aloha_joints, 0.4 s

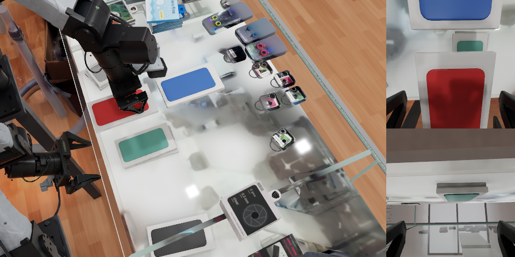R joints 90 128 42 -12 54 -79, 136 -15 73, 81 -8 -58, 11 99 2, 98. L joints -36 106 71 -46 -3 -30, 302 44 198, 16 -5 -99, -9 -100 4, 97. Camera 227 -425 874, 21 41 -89, 89 -46 0
[-0.623, 1.842, 1.231, -0.798, -0.052, -0.530, 0.99, 1.569, 2.228, 0.728, -0.210, 0.947, -1.377, 1.00]

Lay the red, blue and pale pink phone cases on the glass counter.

[-0.650, 1.759, 1.162, -0.773, -0.063, -0.557, 1.00, 1.529, 2.251, 0.710, -0.124, 0.971, -1.477, 1.00]
